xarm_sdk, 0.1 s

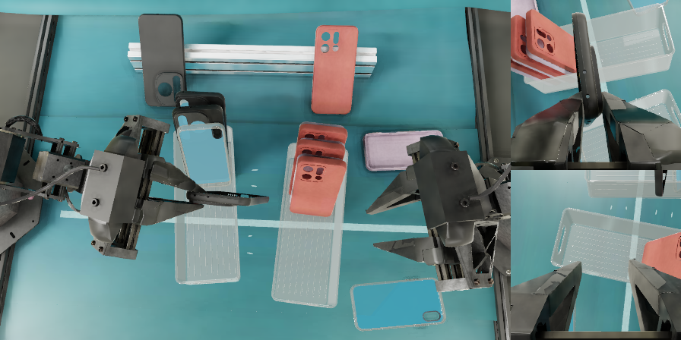R -70 -163 276, -11 65 -75, 99 13 -3, 34. L -41 58 264, -3 -78 -63, -96 21 -21, 10. Camera -158 -31 790, 28 3 -96, 4 -100 -2
right.set_servo_cartesian([-69.8, -162.8, 276.1, -177.5, -41.5, 95.9])
right.set_gripper_position(414)
left.set_servo_cartesian([-41.4, 57.9, 263.6, -161.2, -48.5, -116.4])
left.set_gripper_position(129)

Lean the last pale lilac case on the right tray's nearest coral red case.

right.set_servo_cartesian([-59.9, -185.0, 261.2, -180.0, -39.8, 90.9])
right.set_gripper_position(422)
left.set_servo_cartesian([-19.3, 74.9, 255.2, -177.0, -48.9, -99.5])
left.set_gripper_position(0)
